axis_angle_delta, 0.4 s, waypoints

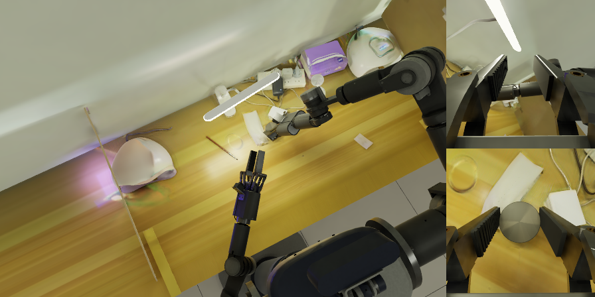R 521 -172 56, 37 20 -91, 48 -88 0, 50. L 393 -28 293, 78 -60 17, -43 -32 84, 35. Camera 133 202 1429, 27 -12 -95, -43 -90 -1

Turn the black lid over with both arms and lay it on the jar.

right position: 0.1 0.0 0.3; rotation: 0.14 -0.55 0.83 0.5; gripper: 6.6
left position: 0.0 0.0 0.0; gripper: 3.6
